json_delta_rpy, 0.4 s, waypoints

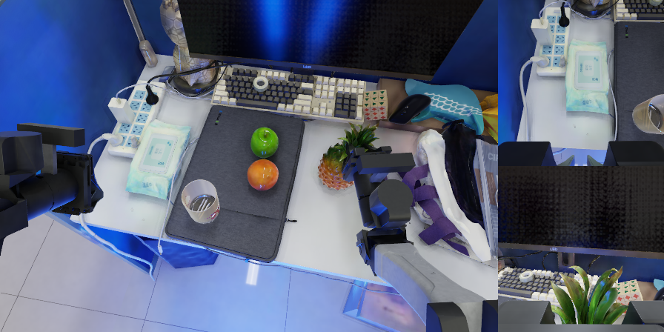R 581 -159 147, 97 25 5, 25 -97 0, 21. L 337 331 206, 65 2 -76, 5 -100 1, 14. Camera 159 -20 763, 47 12 -88, 20 -98 -2

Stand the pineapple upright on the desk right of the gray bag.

{"right": {"position": {"x": -0.1, "y": 1.5, "z": 4.0}, "rotation": {"roll": 0.1, "pitch": -0.7, "yaw": 0.1}, "grip": 0.00}, "left": {"rotation": {"roll": 0.0, "pitch": -0.1, "yaw": 0.0}}}
